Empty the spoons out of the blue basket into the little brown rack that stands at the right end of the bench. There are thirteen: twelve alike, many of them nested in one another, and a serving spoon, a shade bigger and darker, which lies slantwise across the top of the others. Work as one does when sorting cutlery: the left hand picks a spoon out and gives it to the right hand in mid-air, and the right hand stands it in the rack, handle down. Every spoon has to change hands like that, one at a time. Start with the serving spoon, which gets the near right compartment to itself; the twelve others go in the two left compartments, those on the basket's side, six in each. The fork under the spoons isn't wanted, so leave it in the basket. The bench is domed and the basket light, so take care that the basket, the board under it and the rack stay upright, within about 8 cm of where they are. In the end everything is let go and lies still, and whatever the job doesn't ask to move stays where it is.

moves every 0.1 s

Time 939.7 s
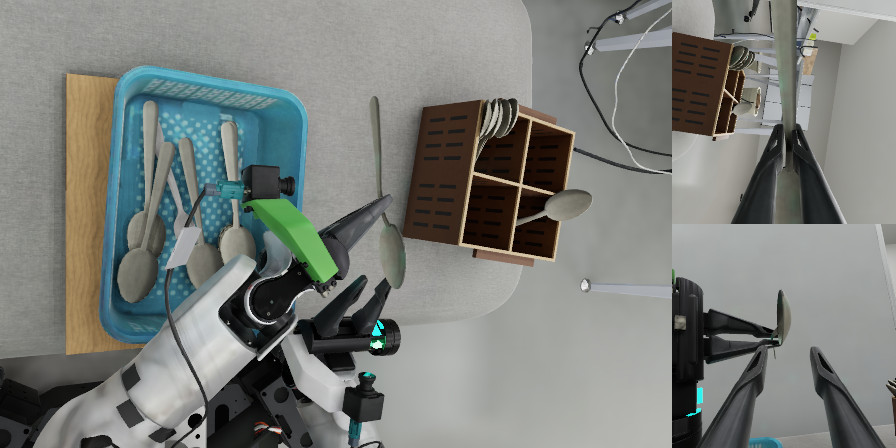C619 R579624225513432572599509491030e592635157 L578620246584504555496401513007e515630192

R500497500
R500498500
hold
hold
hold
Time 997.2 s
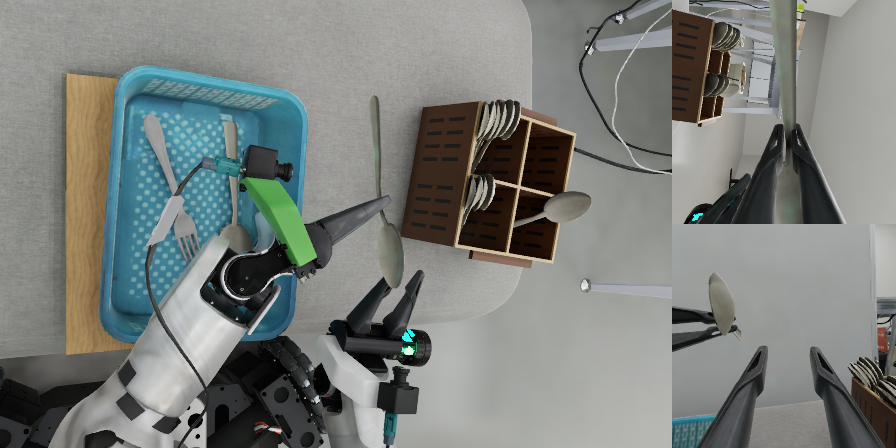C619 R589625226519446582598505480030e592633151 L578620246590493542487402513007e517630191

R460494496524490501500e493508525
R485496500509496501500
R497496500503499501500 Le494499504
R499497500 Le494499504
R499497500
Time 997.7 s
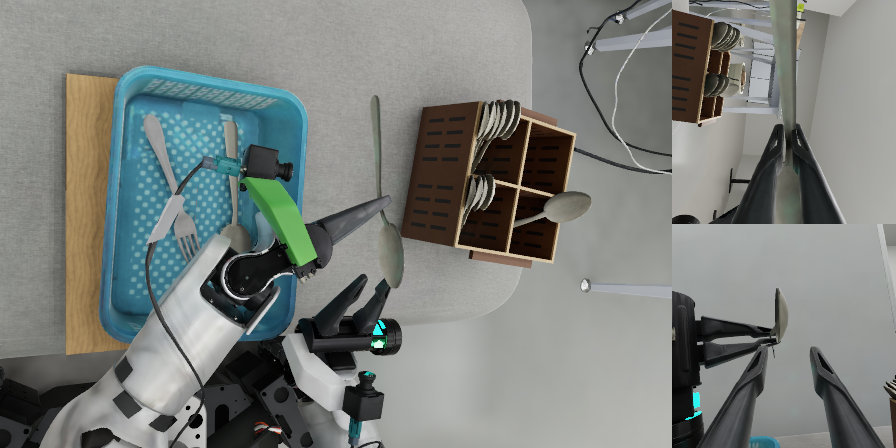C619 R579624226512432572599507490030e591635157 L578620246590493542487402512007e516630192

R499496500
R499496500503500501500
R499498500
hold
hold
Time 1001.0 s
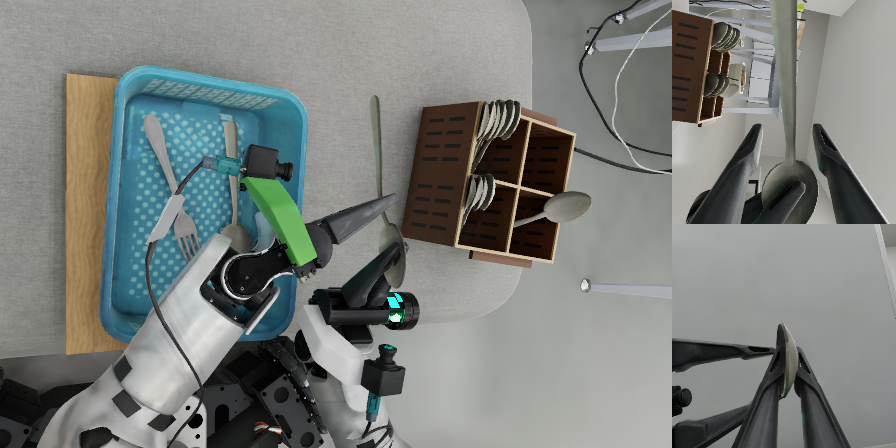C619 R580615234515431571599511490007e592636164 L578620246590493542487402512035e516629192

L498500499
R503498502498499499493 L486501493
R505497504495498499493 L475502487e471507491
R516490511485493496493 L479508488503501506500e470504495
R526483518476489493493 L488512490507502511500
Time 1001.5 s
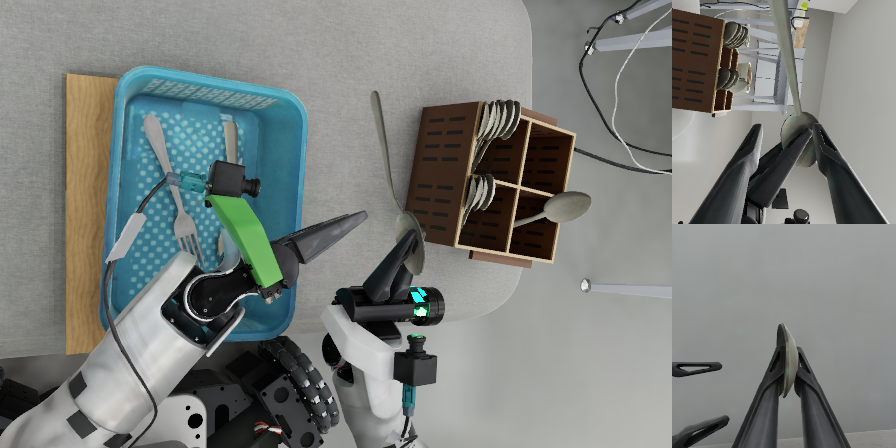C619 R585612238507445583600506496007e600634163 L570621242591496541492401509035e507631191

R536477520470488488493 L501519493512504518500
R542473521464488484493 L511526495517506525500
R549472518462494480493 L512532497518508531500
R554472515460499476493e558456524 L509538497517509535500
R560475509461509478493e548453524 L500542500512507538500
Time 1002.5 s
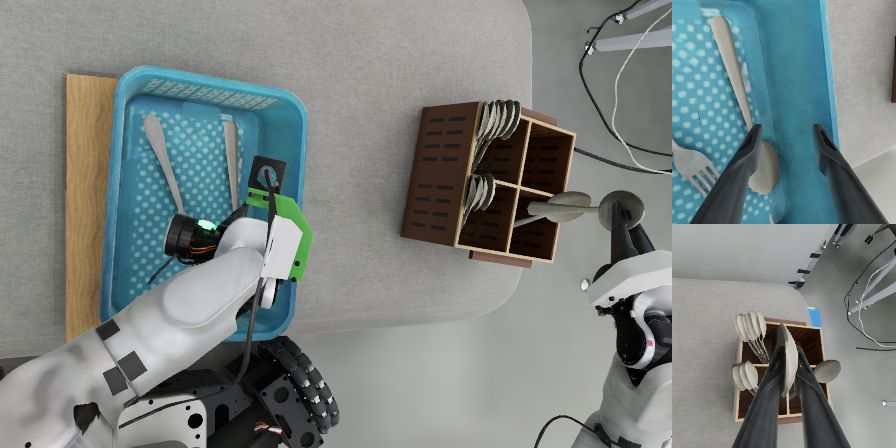C619 R636599243537553576593471476007e638601176 L563658244543580542590463478035e508624202

R516502492491515506493 L476515505499486521500e527518475
R507501496496507504493e504484497 L479512503498487516500e521512481
R502501498498503502493e503489496 L488507500498491509500e512506489
L500502498
hold
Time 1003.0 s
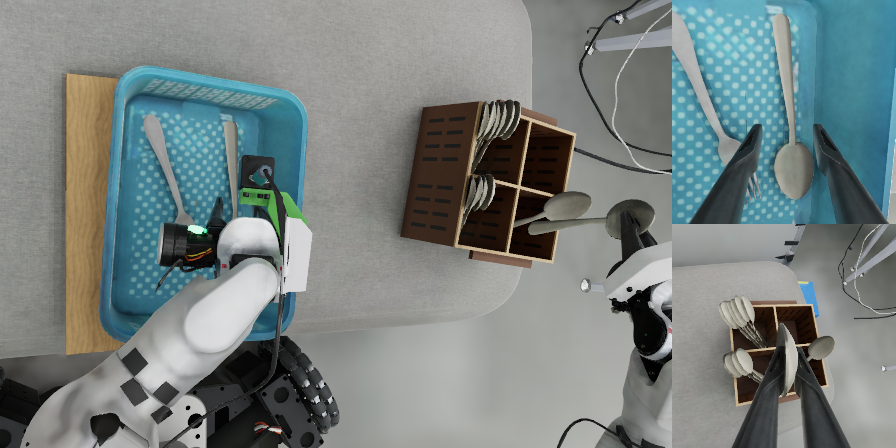C619 R639599242541560568591474468007e640596176 L557661246522586546597480491035e514628196

hold
hold
R500503500 L501504499498500500481
R500506500500501499493 L502509499496499500481
R498520500499504497493 L505519498492497500490
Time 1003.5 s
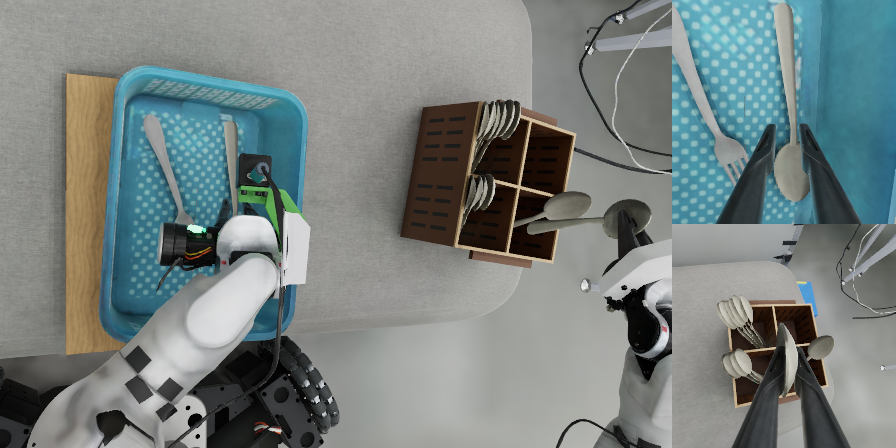C619 R639602242544559568590473465007e639598176 L557665245521589542598480494017e516627196

R497532500498506495493 L508527497488496500500
R495545499496508494493 L507522498491497500500
R495552500496510493493 L505514500496498499500
R493551501497509494493 L503510501
R494549501497509494493 L502507501
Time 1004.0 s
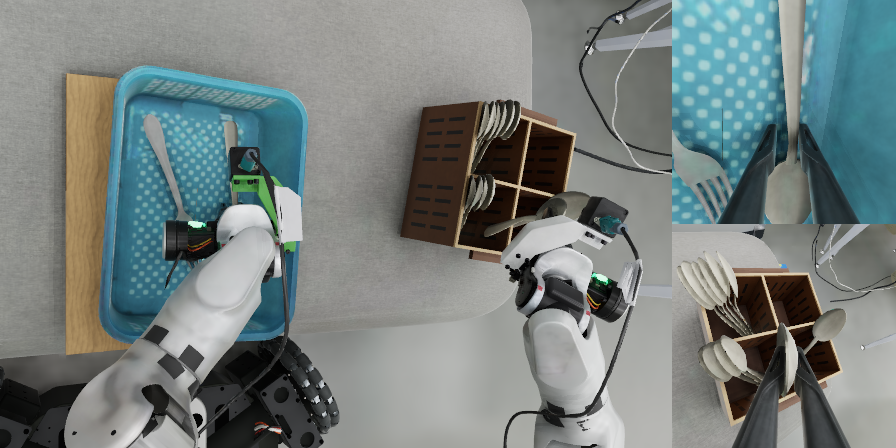C619 R638625242563555555578459453007e633611178 L560674244520592533598479501016e522623199

R496538501498507496493 L501503501
R496528501498504499493
R498518500e484518498 L501500500500501500484
R499511500e485516496 L501500500500501500484
R500506499 L501499500500500500494
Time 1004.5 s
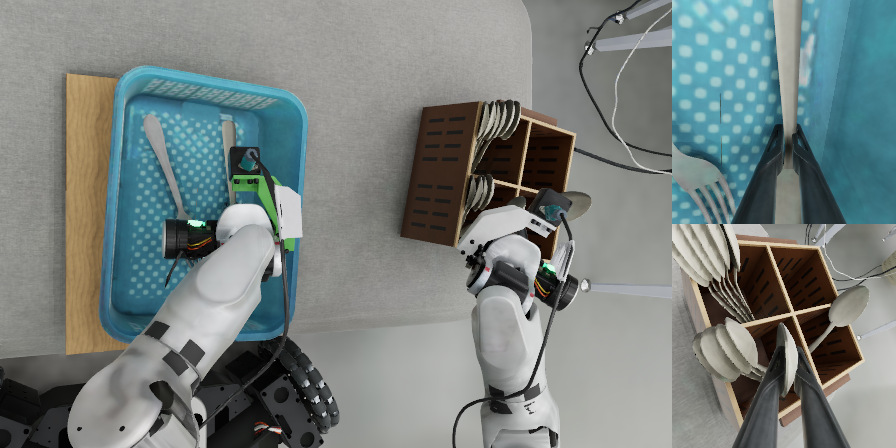C619 R637637242567554551574456449007e625622178 L560675244519593533598480500007e522623200

R500502500 L501499500500500500494
R500501500500500500514 L501496500500500499494
R499501500500500500514e487511498 L501492500501500498494
R498499499500500500510e484514497 L499483500502500496494
R496498497 L498475500503500494494
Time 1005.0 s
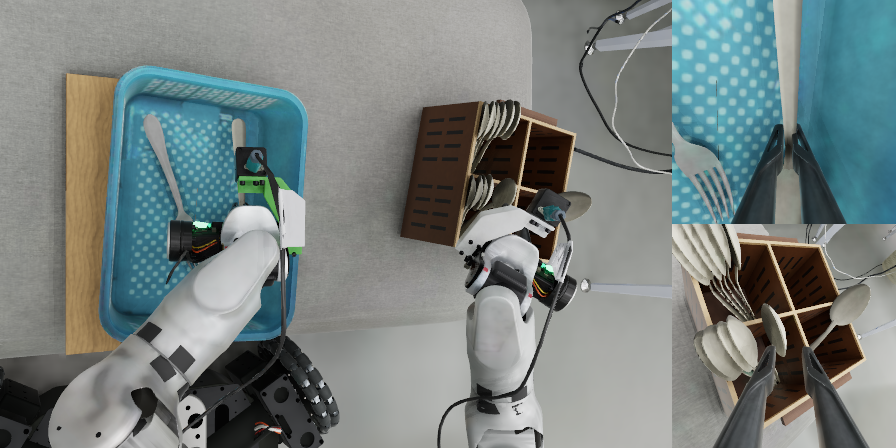C619 R636636242567555551574456449020e620626177 L561668245524591535597474499007e518624199

R490489492 L497479500502500495494
R483482487 L499486499501499495494
R485483488e443531499 L499493500
R487490488
R493494493
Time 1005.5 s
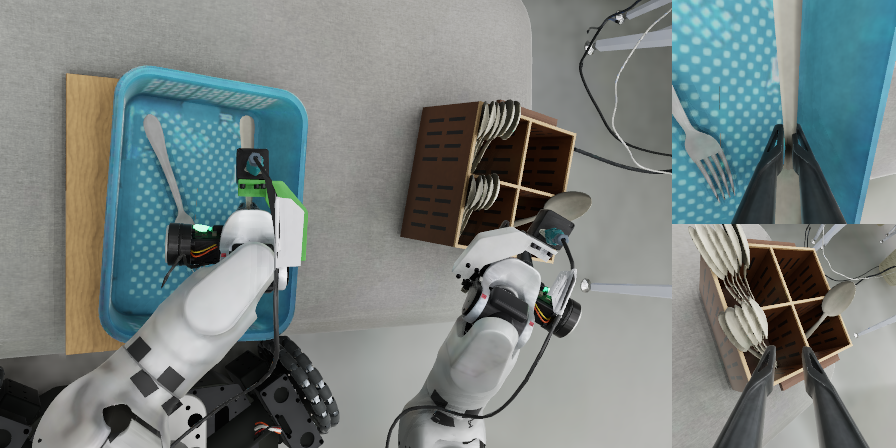C619 R629629237567554551575456450020e605634177 L561663244529588537595469498007e516627197

R499499497
R502500498e485503502
R502500498e485503501
R501501498
R501501498
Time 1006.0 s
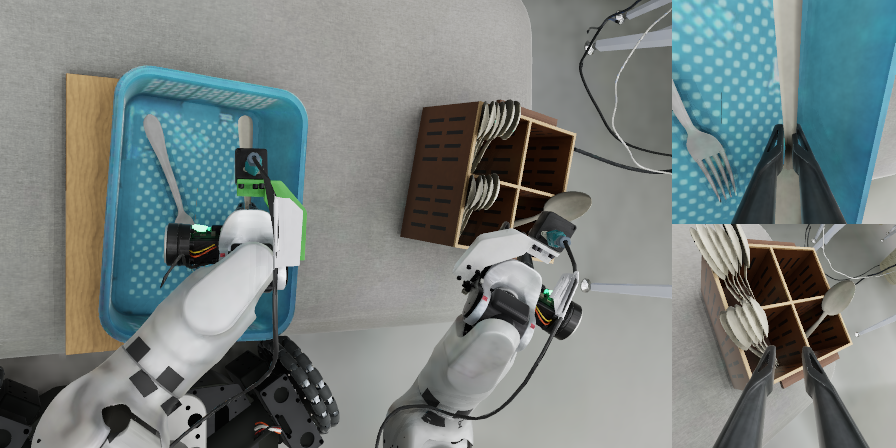C619 R629629237567554551574456449020e601634178 L560663244529588537595469499007e516627197

R501501498
hold
hold
hold
hold
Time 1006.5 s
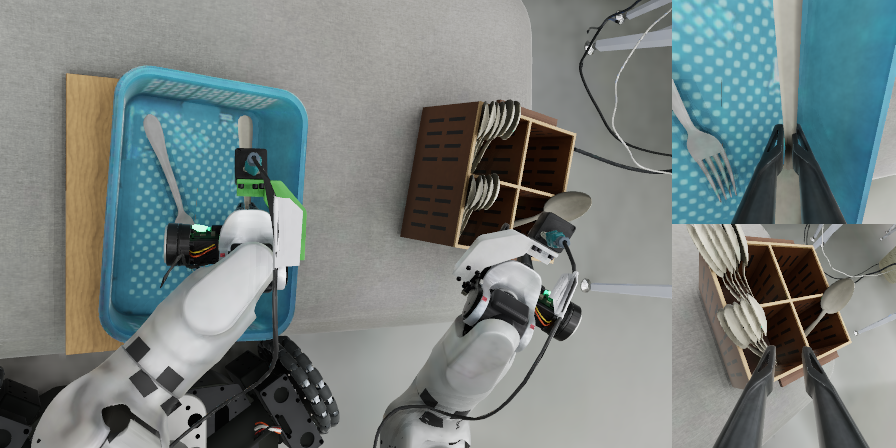C619 R629629236567555551574456449020e601635178 L560663244529588537595469499007e516627197

hold
hold
L501498500500500498494
L502495500499499496494
L508484501498498485494
Re486502502 L513473502498497475494
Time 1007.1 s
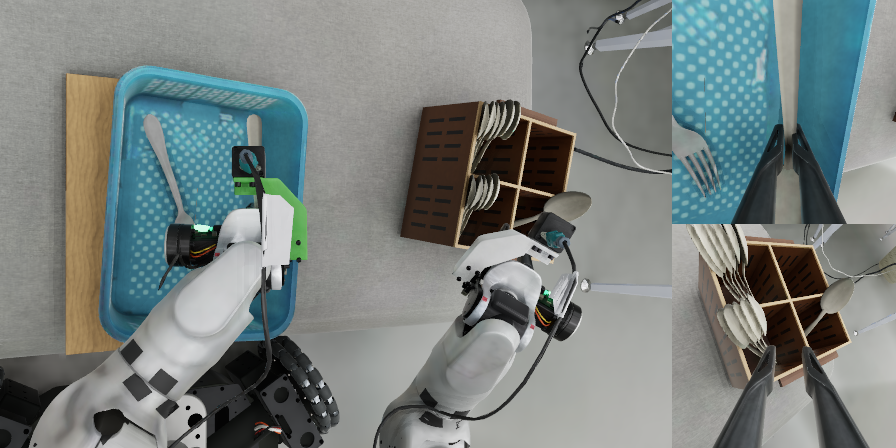C619 R629629236567554551574456449020e600635176 L563658245542583535589454501007e516628196

R497499497507497499511e484504491 L517462502498496467494
R494499494513495500511 L520455502497496461494
R490500488521490500505 L521452502497495459494
R484498484530486500500 L521452502496495458494
R478499481533485499500 L520453502496495459494
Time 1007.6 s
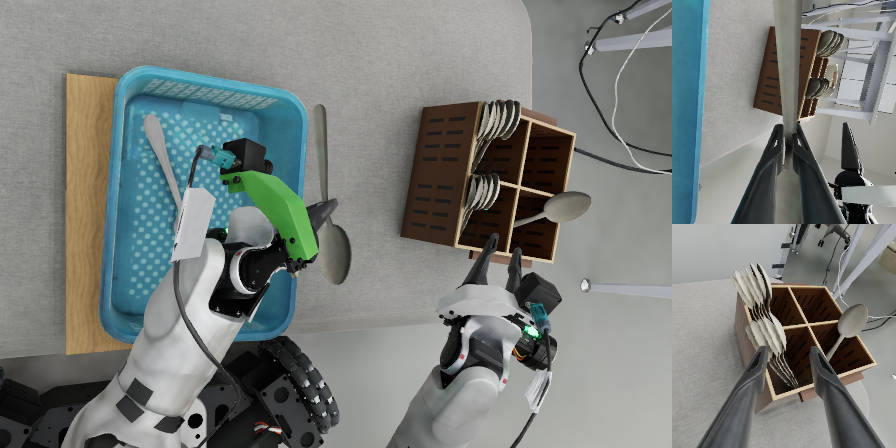C619 R623627232555526579583476450030e594635160 L573634246586536537534407512007e519630191

R473499481534485499500e502483445 L518455503497495462494
R461498483538483499500e504482457 L515465501498497471494
R452498484541481498500e499487473 L510475501499498480494
R438496486545480499500e493496490 L506486500500499489494
R427495487549479500500e490504507 L503495500500500496494
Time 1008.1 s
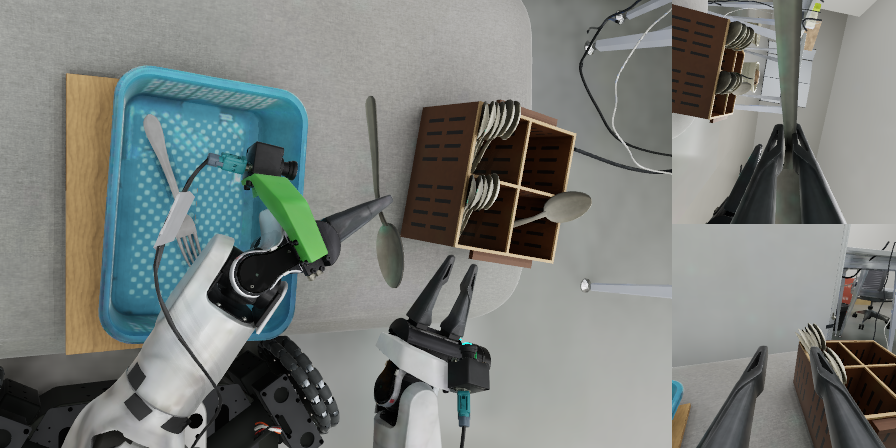C619 R604625228532474591594498467030e594631147 L579620246591502541495401516007e519629191

R423495489548480500500 L501498500e492499506
R423494491546480500500e485514533 Le490499507
R442495494533485501500e493511530
R464496497520491501500e497507523
R487497500507496500500
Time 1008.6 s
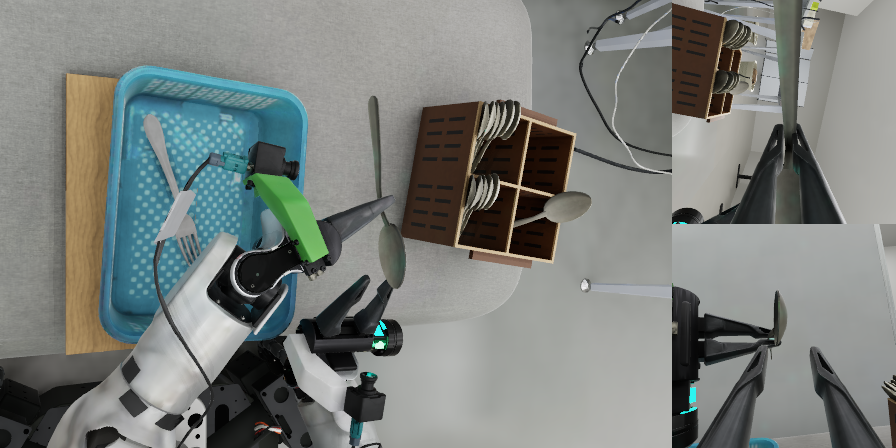C619 R580623225513432572599508490030e591635157 L579620246591501541494402516007e517629193

R497498500 Le493499505
R499498500 Le493499505
hold
hold
hold
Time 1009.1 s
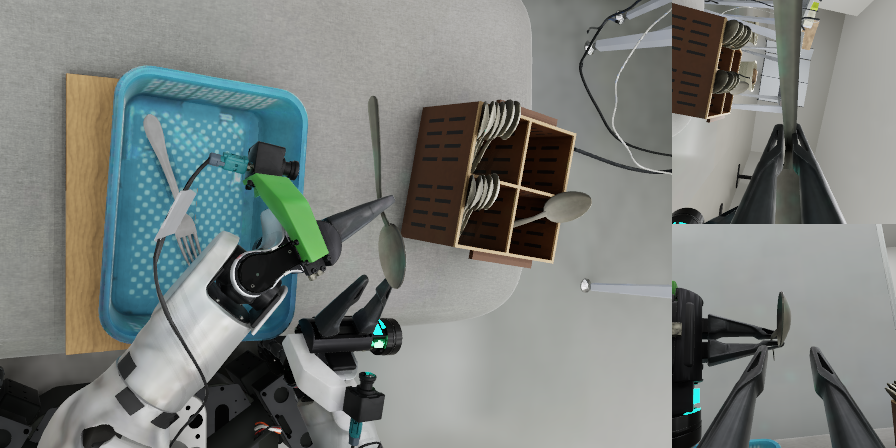C619 R579623225512431572599508491030e591635157 L579620246591501541494402516007e516629194

hold
hold
hold
hold
R501496504500500501500
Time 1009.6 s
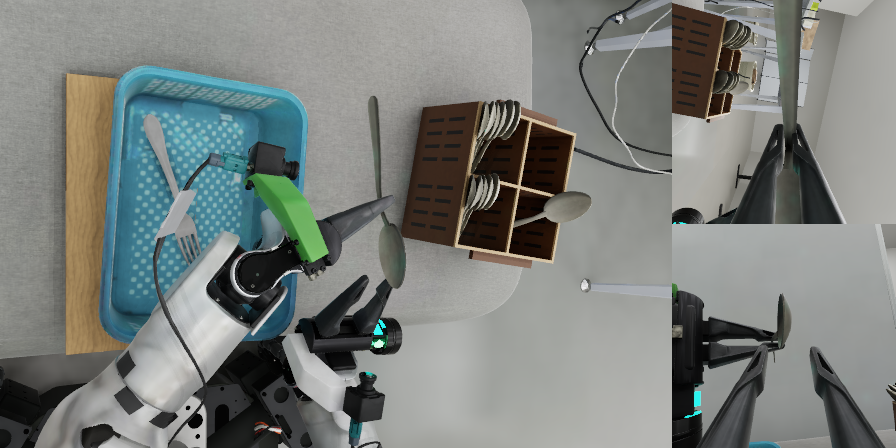C619 R579623226512431571599509491030e590635158 L579620246591501541494402516007e516629194

R502492509500500502500
R503484516501500503500
R504479521501500504500
R503485514501500503500e507502514
R501492507e508501509
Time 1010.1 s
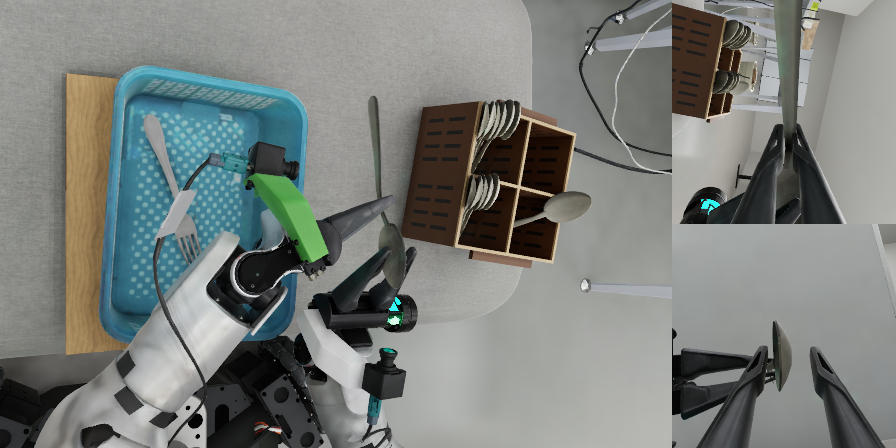C619 R581616233516431571599513491030e591636163 L579620246591501541494402516007e516629194

R500497503500500500470
R500499500500500500470
R500500500500500500485
R500500500500500500494
R500500500500500500494
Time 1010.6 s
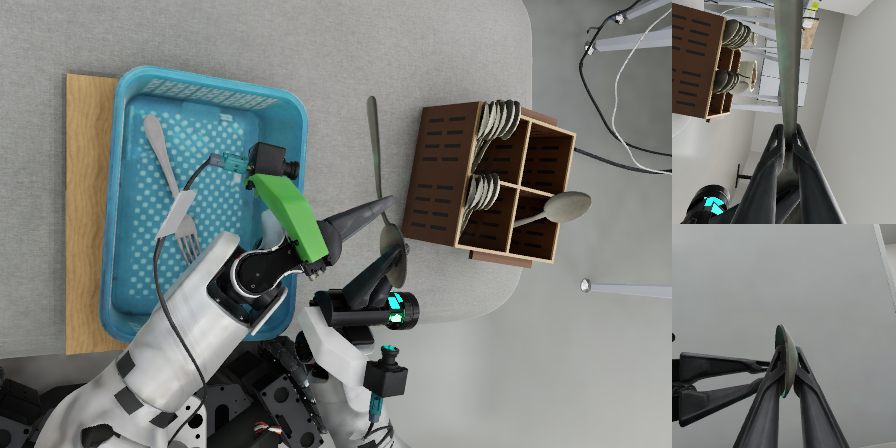C619 R581615234516431571599513491007e592636164 L579620246591501541493402516007e516629194

R500500500500500500494
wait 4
L500500500500500500529
L500500500500500500529
L500500500500500500520
hold
hold
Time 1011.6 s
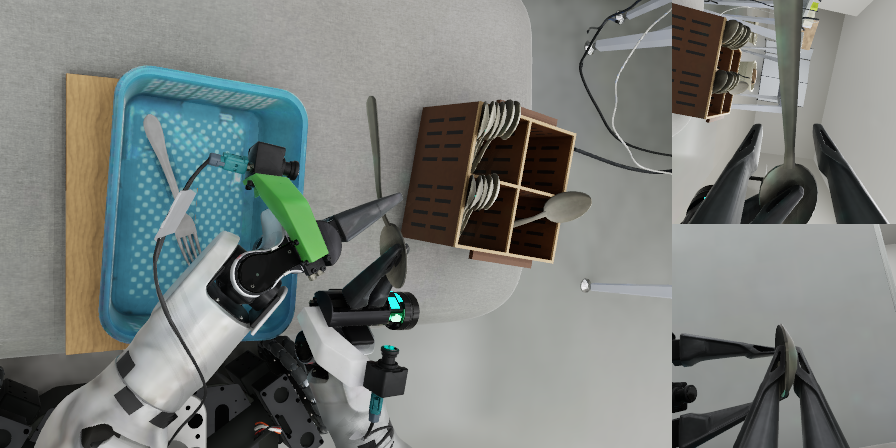C619 R581615234516431571599513491007e593636164 L579620246591501541493402516035e515629194

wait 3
L499500499
R503499502497499500494 L485500493
R505497504495498499494 L472501487e470508492
R516490511486493496494 L469502486e466506490
R525483519477488493494 L471502486
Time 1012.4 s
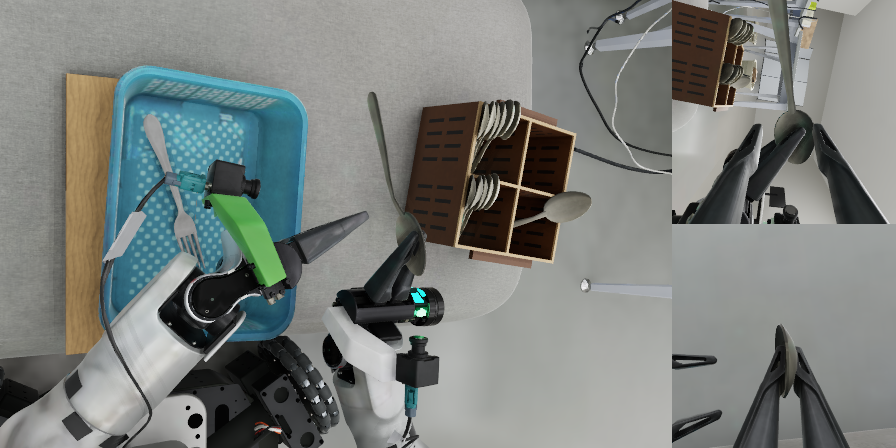C619 R584613237510440580599511495007e597635163 L570619242591500541493401516035e506631191

R535476521470487488494 L483501492
R541472522464488483494 L495501497
R548472518461493479494
R554471515460498475494e560454523
R560475509461508476494e550450522
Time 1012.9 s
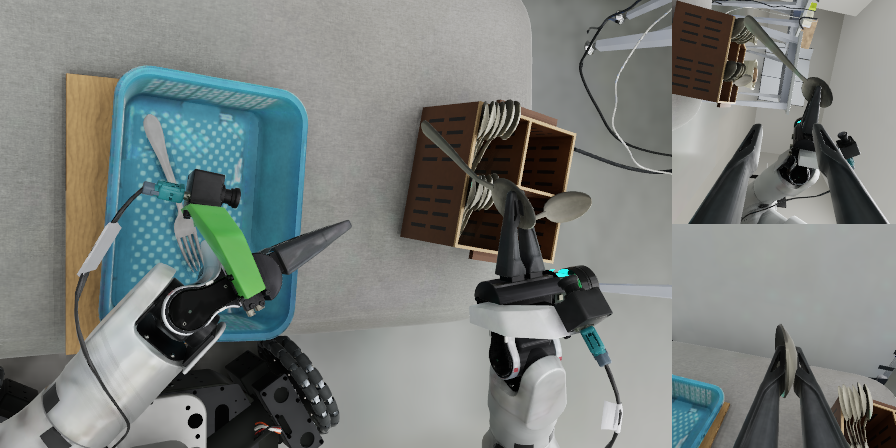C619 R608603247492506599599485509007e626621168 L566620240591501541494401516035e502632189

R565477505464518477494e540447521 Le494498504
R563484498469526486494e528453516 Le494497504
R555490492476530495494
R540498490481526502494
R528500489486523507494
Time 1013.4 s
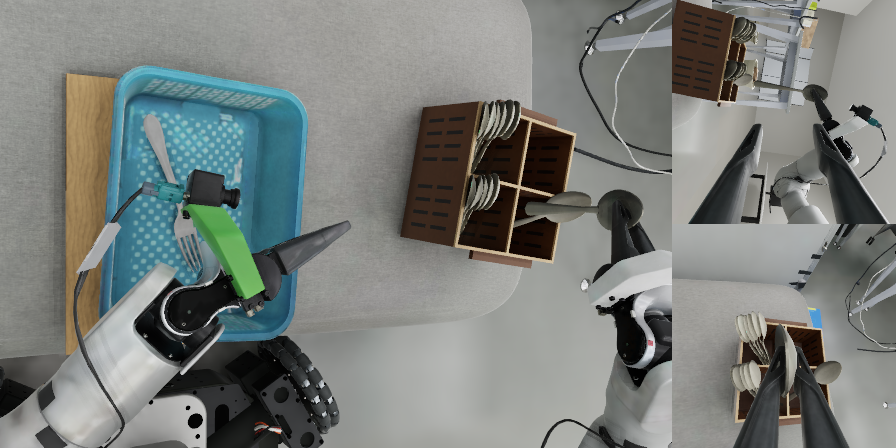C619 R636599244536553577593472476007e639600175 L565620240591501541494401516035e501631189

R516502492492515506494
R507501495496507503494
R503501497498503501494e502492498
Re502494498
hold
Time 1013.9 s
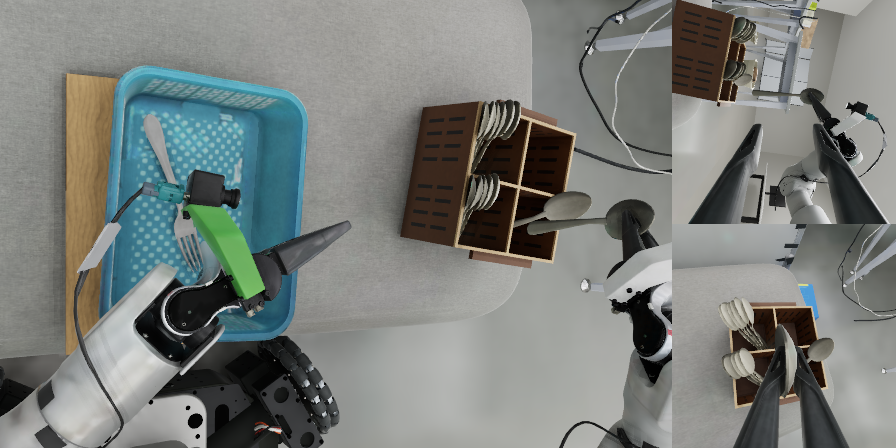C619 R639599242541559569591474468007e640596175 L565620240591501541493402516035e501631189

hold
hold
R500503500
R499506500499501500494
R499520500499504498494
R499531499499506495494
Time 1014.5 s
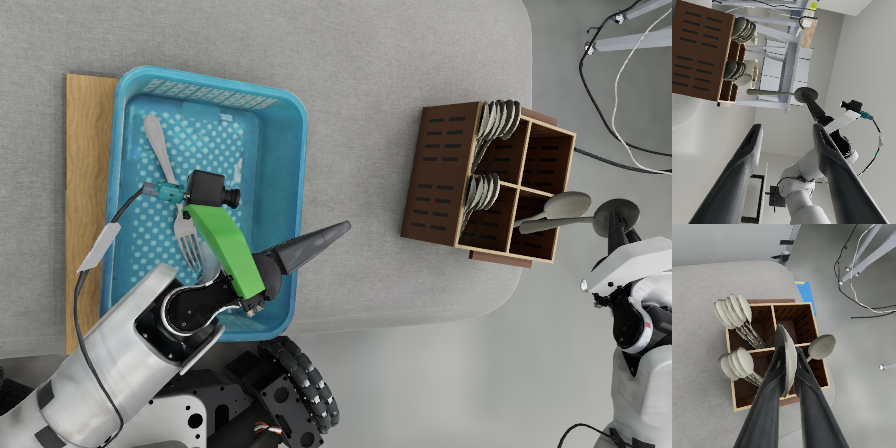C619 R639605242546558567589472464007e639598175 L565620240591501541493402516035e501631190

R497545498497509495494
R497553498497511494494
R496551499498509495494
R496547499498509496494
R497535500499507498494e478532500
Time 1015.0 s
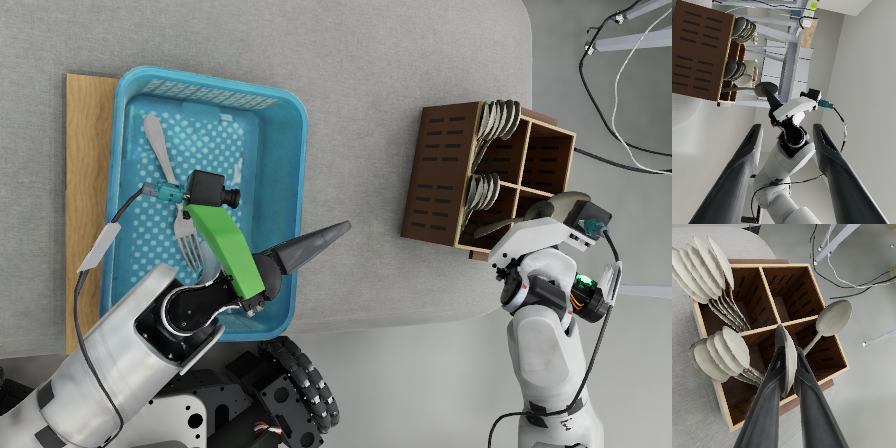C619 R639628241563554556578461451007e632614176 L565620240591501541493402516035e501631190

R497526500499503500494
R499516500
R500510500
R500505500500501500515e486514498
R499503499500501500515e484516498
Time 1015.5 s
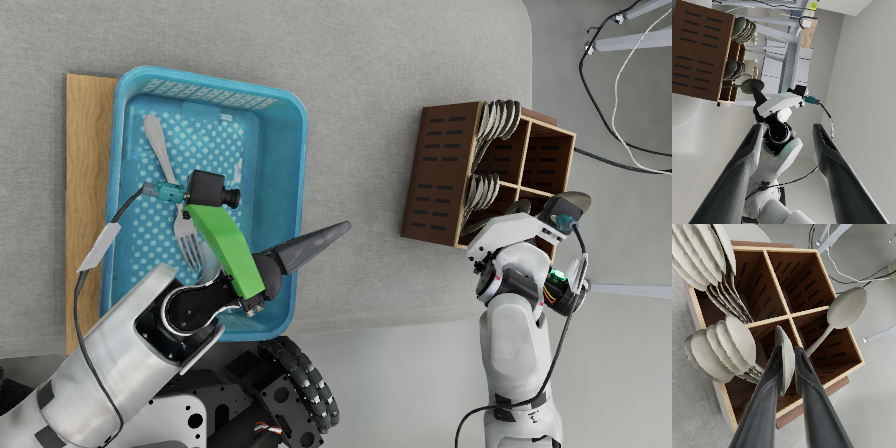C619 R638635241565554554576460449014e625622175 L565620240591501541493402516035e501631190

R499502499500501501510
hold
R498498498
R496495496
R490486490
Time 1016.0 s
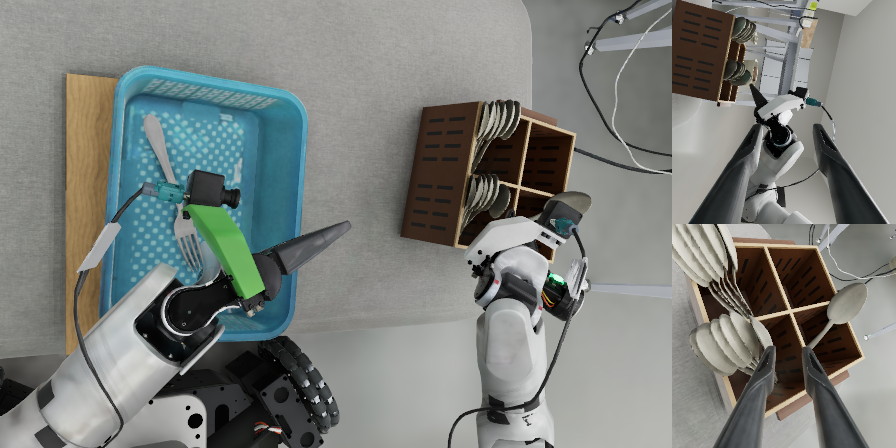C619 R636634239565555553576460449020e621624175 L565620240591501541493402516035e501631190

R484478484e458529497
R485471479500499500521e413545506
R487468471500502502521e391533523
R493472473499503502510e410513528
R496480477498502503500e432499528
